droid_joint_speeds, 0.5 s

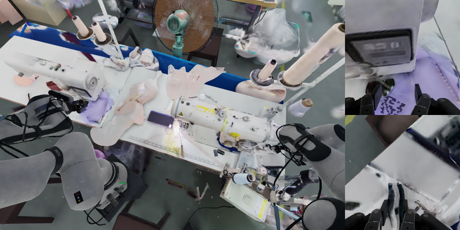R joints -6 40 5 -102 9 142 101, 658 -293 23, 1 15 -99, -94 35 4, 29. L joints -26 -42 108 -150 -61 178 138, 176 749 64, 66 21 -73, 27 -96 -4, 58. Camera 134 23 920, 34 26 -91, 61 -79 0

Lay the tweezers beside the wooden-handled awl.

[-0.01, -0.03, 0.00, -0.01, 0.01, -0.02, -0.01, 1.00, 0.00, 0.00, 0.00, 0.00, 0.00, 0.00, 0.00, 0.35]
